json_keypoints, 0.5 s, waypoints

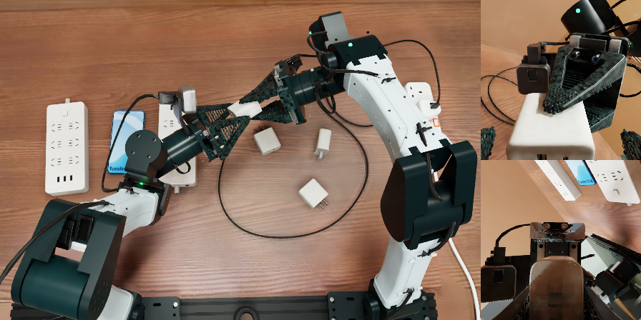R 365 -2 215, -16 91 -37, -59 -39 -71, 27. L 353 25 214, 50 -86 5, -63 -32 71, 78. Camera 47 29 905, 30 -1 -95, -3 -100 0
{"right": {"points": [384.7, -111.6, 259.0, 379.2, 7.4, 231.2, 351.4, -11.1, 197.8]}, "left": {"points": [292.7, 128.9, 207.7, 322.1, 9.6, 249.1, 383.7, 41.0, 179.1]}}

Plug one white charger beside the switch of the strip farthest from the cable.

{"right": {"points": [384.6, -111.5, 259.3, 371.2, 2.1, 221.7, 359.4, -5.8, 207.6]}, "left": {"points": [294.4, 129.4, 205.4, 325.0, 10.1, 246.9, 386.6, 42.7, 175.6]}}
